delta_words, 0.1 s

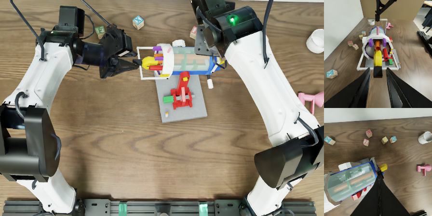R 168 623 387, 21 88 44, 97 -14 -18, 0. L -53 669 359, 87 48 13, 15 0 -99, 35. Camera 856, 3 95 32, 100 -4 0

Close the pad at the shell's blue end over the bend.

R right 18 down 4 away 4 ccw 2 L right 0 open 1
